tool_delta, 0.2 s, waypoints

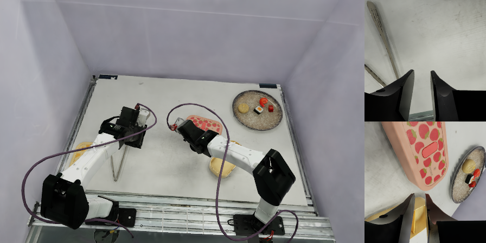R 123 840 466, 9 71 70, 44 -66 61, 15. L -172 829 422, 16 87 48, 95 0 -31, 25. Camera 950, 2 84 54, 100 -3 0

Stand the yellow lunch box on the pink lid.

R476496504502484526501 L500500500500500500501
